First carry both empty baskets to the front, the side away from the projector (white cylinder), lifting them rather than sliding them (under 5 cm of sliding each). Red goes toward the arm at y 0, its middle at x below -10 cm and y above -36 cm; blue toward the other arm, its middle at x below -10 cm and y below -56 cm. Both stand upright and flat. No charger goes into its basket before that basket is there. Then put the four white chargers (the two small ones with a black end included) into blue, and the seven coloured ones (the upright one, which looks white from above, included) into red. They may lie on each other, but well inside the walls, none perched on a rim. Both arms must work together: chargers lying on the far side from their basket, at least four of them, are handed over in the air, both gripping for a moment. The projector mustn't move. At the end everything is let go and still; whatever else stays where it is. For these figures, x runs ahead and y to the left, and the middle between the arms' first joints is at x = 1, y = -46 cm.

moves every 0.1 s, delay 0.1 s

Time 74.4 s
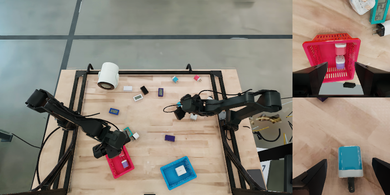C565 R552751353461577550579500562054 L462736282524594476589489545053

R500508502
R500504502500501499460
R500503500500501499460
R499501500500500500460
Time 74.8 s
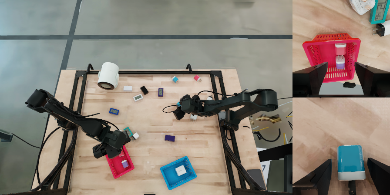C565 R552754353461577551579499561035 L462736282524594476589489545053

R500500500500500500473
R501495500500500500473
R500489500500500500473
R500486500
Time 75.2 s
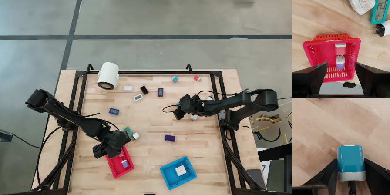C565 R552753353462577551579499561028 L462736282524594476589489545053

R499485500
R500486500
R500486500
R500491500
